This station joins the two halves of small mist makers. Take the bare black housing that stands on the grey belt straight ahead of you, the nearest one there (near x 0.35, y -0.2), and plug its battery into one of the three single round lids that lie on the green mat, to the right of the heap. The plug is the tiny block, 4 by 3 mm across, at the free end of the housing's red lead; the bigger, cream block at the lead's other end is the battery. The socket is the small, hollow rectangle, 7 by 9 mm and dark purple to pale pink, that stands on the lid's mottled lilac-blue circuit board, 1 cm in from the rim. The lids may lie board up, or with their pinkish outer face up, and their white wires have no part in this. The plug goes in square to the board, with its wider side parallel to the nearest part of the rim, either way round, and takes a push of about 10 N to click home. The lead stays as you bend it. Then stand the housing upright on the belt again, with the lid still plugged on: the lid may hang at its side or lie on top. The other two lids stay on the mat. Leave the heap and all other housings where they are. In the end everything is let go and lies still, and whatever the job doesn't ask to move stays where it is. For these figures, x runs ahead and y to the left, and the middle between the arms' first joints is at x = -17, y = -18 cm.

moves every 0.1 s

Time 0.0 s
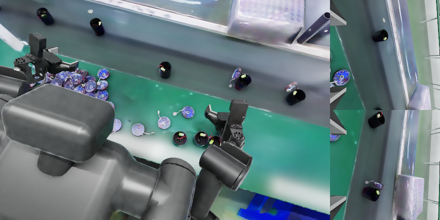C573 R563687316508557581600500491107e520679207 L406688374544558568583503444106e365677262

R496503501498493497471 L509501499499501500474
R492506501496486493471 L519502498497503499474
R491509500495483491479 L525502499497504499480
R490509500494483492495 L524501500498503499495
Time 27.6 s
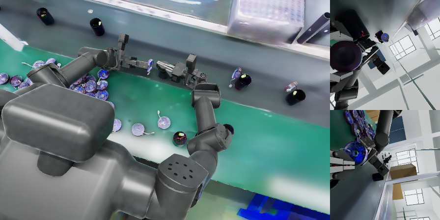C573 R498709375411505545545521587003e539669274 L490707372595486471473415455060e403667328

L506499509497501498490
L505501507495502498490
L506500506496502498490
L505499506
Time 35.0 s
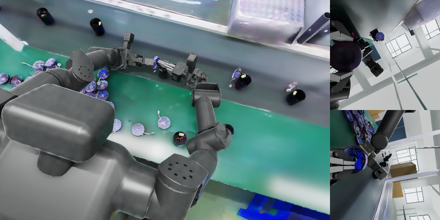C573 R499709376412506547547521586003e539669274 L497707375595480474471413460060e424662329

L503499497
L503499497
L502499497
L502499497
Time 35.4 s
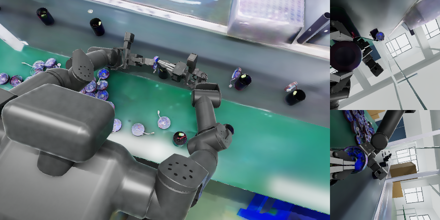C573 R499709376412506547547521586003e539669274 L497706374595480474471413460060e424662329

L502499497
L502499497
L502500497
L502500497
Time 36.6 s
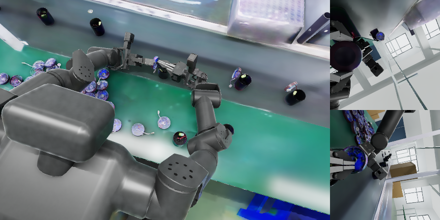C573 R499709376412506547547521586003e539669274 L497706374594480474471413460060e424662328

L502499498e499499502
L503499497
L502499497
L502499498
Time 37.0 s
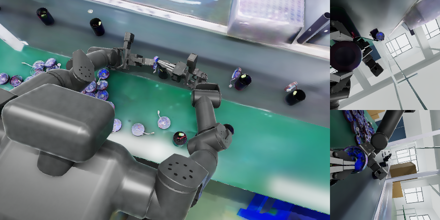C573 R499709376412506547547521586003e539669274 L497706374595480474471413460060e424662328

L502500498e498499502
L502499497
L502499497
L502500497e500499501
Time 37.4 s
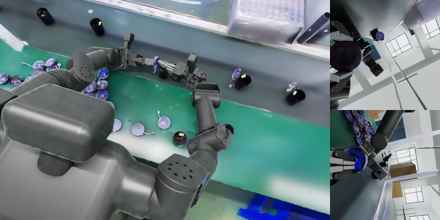C573 R499709376412506547547521586003e539669274 L497706374594480474471413460060e424662328

L502500497
L502500498
L502500498
L502499497
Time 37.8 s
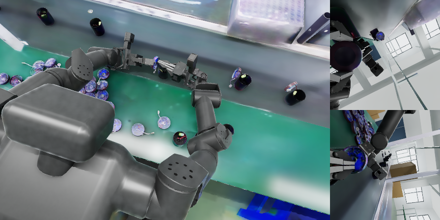C573 R499709376412506547547521586003e539669274 L497706374594480474471413460060e423662329

L502499498
L502500498
L502500497
L502499497
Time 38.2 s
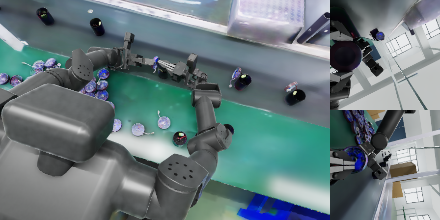C573 R499709376412506547547521586003e539669274 L497706374594480474471413460060e424662329

L502499498
L502499498
L502499497
L502499497
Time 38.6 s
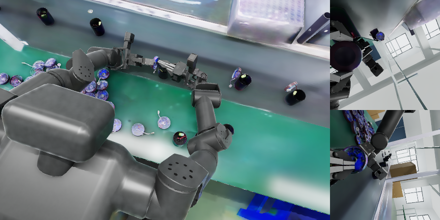C573 R499709376412506547547521586003e539669274 L497706374595480474471413460060e424662328

L502500498e499499501
L502500498e498498502
L502499497
L502499497
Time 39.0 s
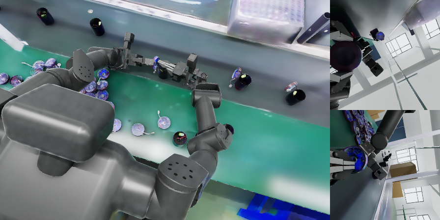C573 R499709376412506547547521586003e539669274 L497706374594480474471413460060e424662329

L502500498
L502500497
L502499497
L502499498
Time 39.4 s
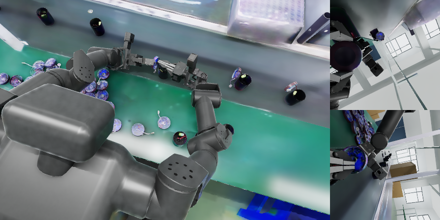C573 R499709376412506547547521586003e539669274 L497706374594480474471413460060e424662328

L502499498
L502499498
L502499498
L502499497
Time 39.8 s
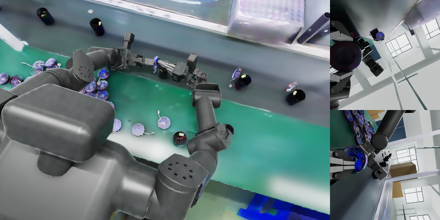C573 R499709376412506547547521586003e539669274 L497706374594480474471413460060e424662329

R500500498 L502499497
R502500496 L502500498
R502500496 L502500498
hold
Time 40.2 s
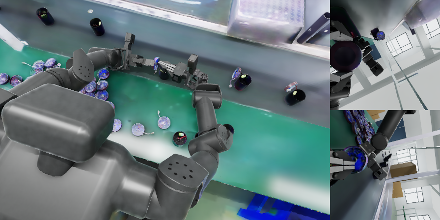C573 R499709375412506547547521586003e540669273 L497706374594480473470413461060e423662329

hold
hold
hold
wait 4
R501500500500500500514
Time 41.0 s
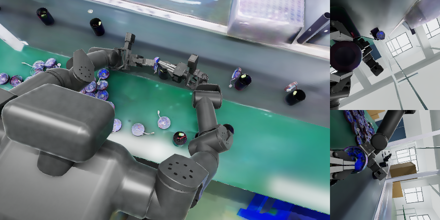C573 R499709375412506547547521586004e540669273 L498706373594480473470413461060e424662329

R502501500500500500507
R503501500
R504501501
R504500501497499494500
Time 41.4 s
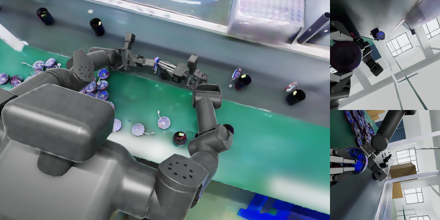C573 R499709374412507546547521586009e541669273 L498706374594480473470413461060e424662329

R504500501493498488500
R504498501496499491500
R502498501500499497500
R502503500
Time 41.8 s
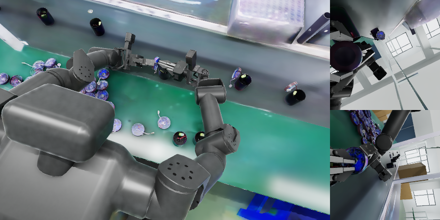C573 R500709374412517544546521586008e545666271 L498706373594480473470413461060e424662329

R503501501
R503501501
R502501501
R502501501
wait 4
R499500501
R498500502
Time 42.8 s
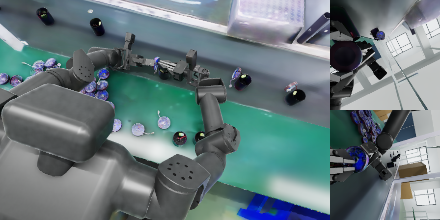C573 R500709375412517544547521586008e545666272 L498706374594480473470413461060e424662329

R498499502
hold
hold
hold
hold
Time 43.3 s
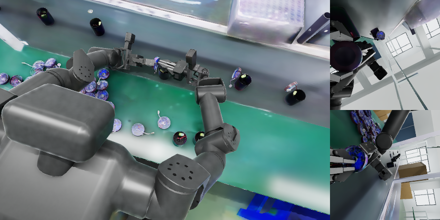C573 R500709375412517544547521586008e545666272 L498706374594480473470413461060e424662329

R499500500500500500491
R497500501500500500491
R497501501
R497501501
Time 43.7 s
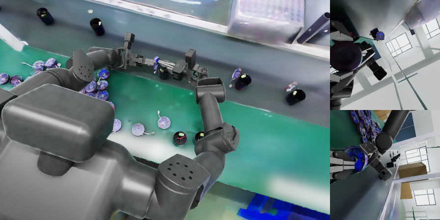C573 R499709376412517544547521586002e545666272 L497706374594480474471413460060e424662329

R498500501
R497500501 L501500498
R496501501 L501500498
R496501501 L502500497
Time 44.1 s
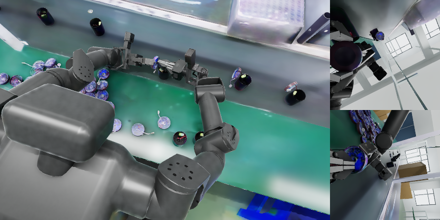C573 R499709376412517544547520586002e545666272 L497706375594480474471413460060e424662329

R495501501 L502500497
R495501501 L503500497
R494501501 L503500496
R494500501 L503499496
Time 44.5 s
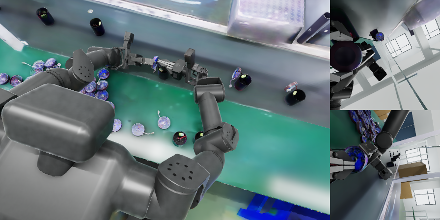C573 R499709376412517544547520586002e544666273 L496706375595481474471413460060e423662329

R494500501 L503499496
R494501500 L504500495
R493501500 L504500495
R493500501 L504500495
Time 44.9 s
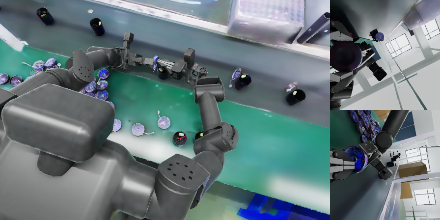C573 R498709377412518544547520586002e544666273 L496707375595481474471413460060e423662329

R493500501 L504499495
R493500501 L505499495
R493500500 L505499494
R493500500 L505499494
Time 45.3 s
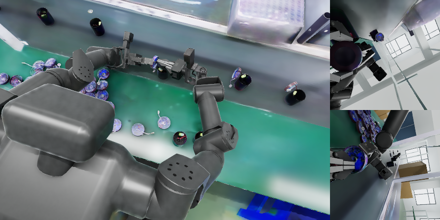C573 R498709377412518545548520586002e544666273 L496707375595481474472413459060e423662329

R493500500 L505499494
R493500500 L505499494
R500500500 L505499494
L505499494
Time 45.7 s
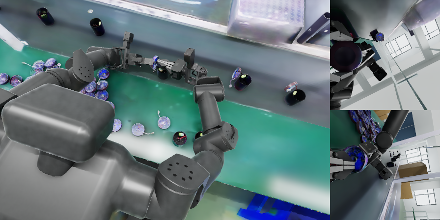C573 R498709377412517544547521586002e544666273 L496707375595481474472413460060e423662329

R499499500 L505499494
R499499499 L505499495
R500499499 L504499495
R500499498 L504499495
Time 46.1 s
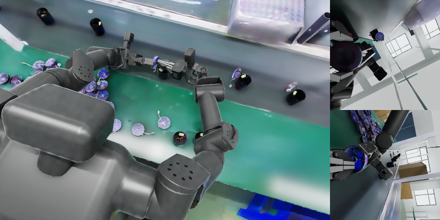C573 R499709376412518544547520586002e544666273 L497706375595481474471413460060e423662329

R500499498 L503499496
L503501496
L502501496
L502500497
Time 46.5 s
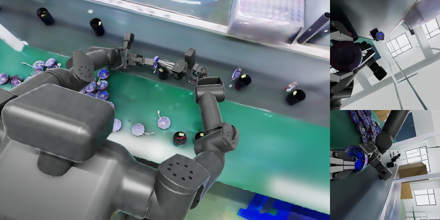C573 R499708376412518544547520586002e545666273 L497706374594480474471413460060e424662329

L503500497
L503500497
L503500497
L502500497
L502500497
L502500497
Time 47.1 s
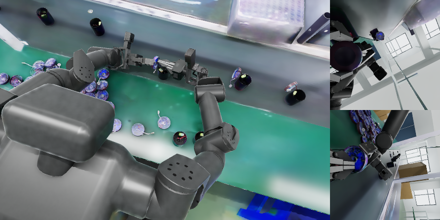C573 R499709376412518544547520586002e545666273 L497706374594480474471413460060e424662328

L502500497
L502500497
R496499500 L502500497
R494499501 L502500497
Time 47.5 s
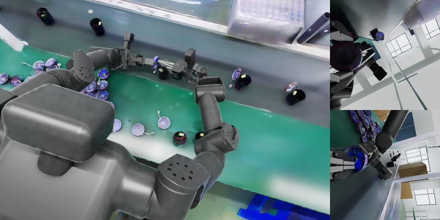C573 R499708376412518544547520586002e545666272 L497706375594480474471413460060e424662328

R494499501 L502500497
R492499501 L503500497
R491498501 L503500497
R491498501 L503500496
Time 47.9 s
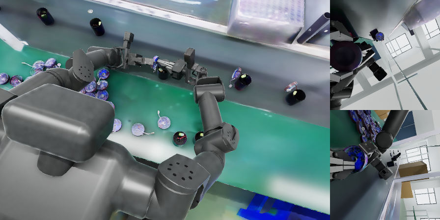C573 R499709377412518545548521585002e545666272 L496706375595481474471413460060e424662329

R492498500 L504500495
R492498500 L504500495
R492498500 L504500495
R492498500 L504500495
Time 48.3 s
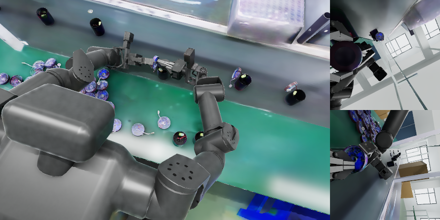C573 R498709377412518545548521585002e545666272 L496706375595481474471413460060e424662329

R492498500 L504500495
R493498500 L504500495
R493498500 L504500495
R491498500 L504500495
R488498501 L504500495
R488497501 L505500495
R487497501 L505500494
R485497501 L505500494
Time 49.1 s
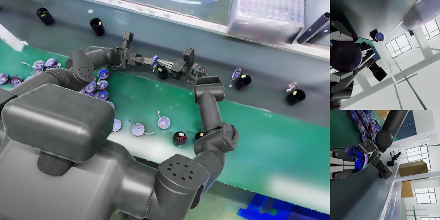C573 R498709377413519545549521585002e544666273 L496706375595481474472413459060e423662329

R485497501 L505500494
R486496500 L506499493
R487496500 L507499493
R488496500 L507499493
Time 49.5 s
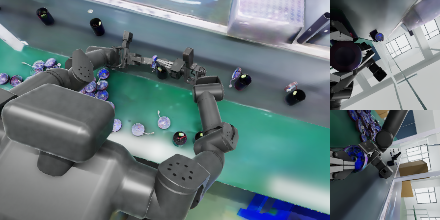C573 R497709377413519546549521585002e544666273 L495707376595481475472413459060e423662329

R488497500 L507499492
R488496500 L507499493
R488497499 L508500492
R488497499 L508500492
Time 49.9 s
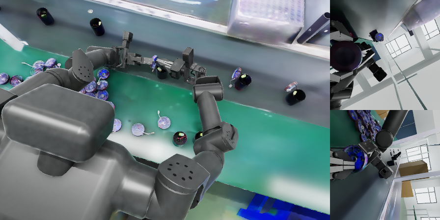C573 R497709378413519546549521585002e544666273 L495707376595481475472413459060e423662329

R488496499 L507499492
R488496499 L507499492
R489497499 L507500492
R489497499 L508500492
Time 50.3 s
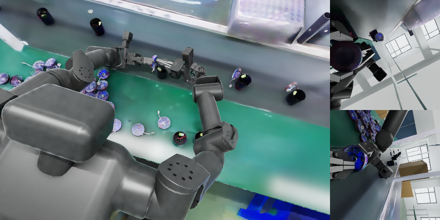C573 R497709378413519545549521585002e544666273 L495706376595481475472413459060e424662328

R489497499 L508500492
R489497499 L507500492
R489497499 L507500493
R489497499 L507500493
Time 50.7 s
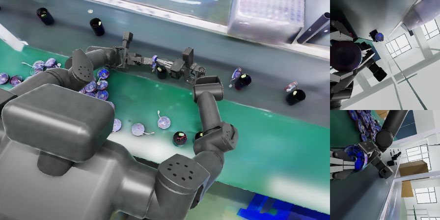C573 R497709378413519546549521585002e544666273 L496707376595481474472413459060e423662329

R488496499 L507499493
R488496499 L507499493
R488496499 L507499493
R492496498 L507499493
R495496496 L507499493
R497497496 L507499493
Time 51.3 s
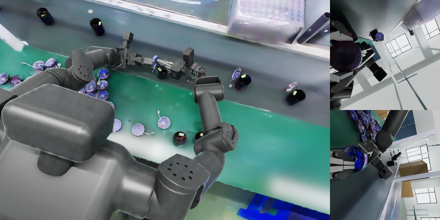C573 R498709377413519545548521585002e544666273 L496706375595481474471413460060e423662329

R498497497 L506500494
R499498497 L505500495
R500498497 L504500495
R501498497 L503500496
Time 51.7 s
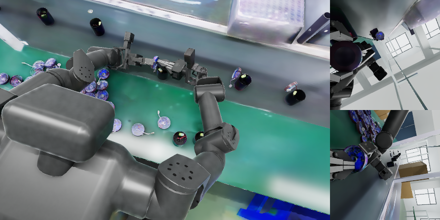C573 R499708376412518544547521586002e545666272 L497706374594480474470413460060e424662328

R501499498 L503501497
R502499498 L502501498
R501498499
R500498500
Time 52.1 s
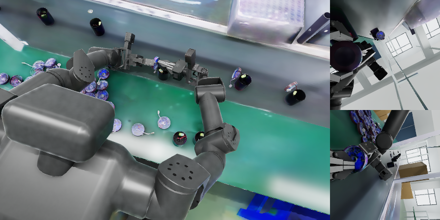C573 R499709376412518544547521586002e545666272 L497706374594480473470413461060e424662328

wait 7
R502499499
R504499498
R504499498
R505500499
R506500499 L499501501
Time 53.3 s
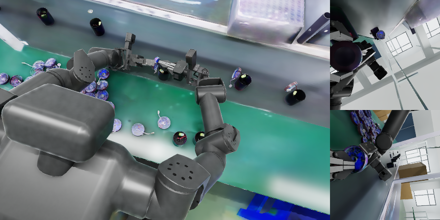C573 R500708375412517544547521586002e545666272 L498706373594479473470413461060e424662328

R505500499 L498501502
R504500500 L498501502
R504500500 L498501502
R504500500 L498501502
R504500500 L498501502
R504500500 L498501502
R504500500 L498501502
R504500500 L498501502
R504500500500501499540 L498501502
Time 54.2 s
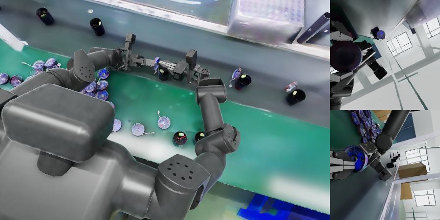C573 R500708375412517544547520586006e545666272 L498706373594480473470413461060e424662328

R504500500500501499540 L498501502
R502502500499501500540 L498500501
R500503499499501500530
R500502499499500500518
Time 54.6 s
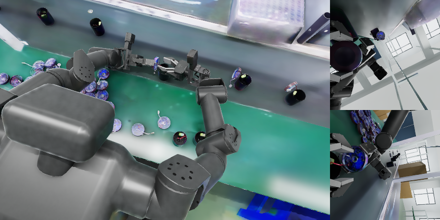C573 R501708375412517545547521586055e546666271 L497706374594480473470413461060e424662328

R500501500500500500508
hold
hold
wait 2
R505497497
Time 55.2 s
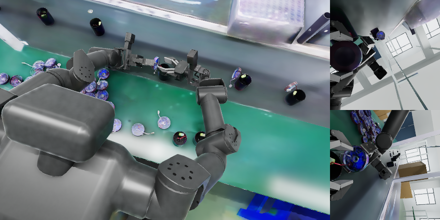C573 R501708375412517545547520586060e547666271 L497706374594480473470413461060e424662328

R510495494
R519495490501499495500
R523495487501497491500
R526495486502496489500
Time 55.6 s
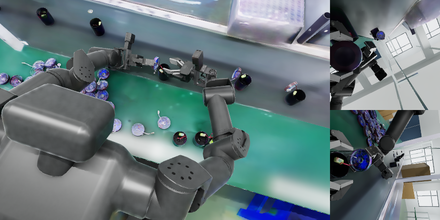C573 R509706371413524543547515587060e552664267 L497706374594480473470413461060e424662329

R525494486502496489500
R514496492501498494500
R512497492501498495500 L501500501494501502490
R514498490501497494500 L501500502490502503490
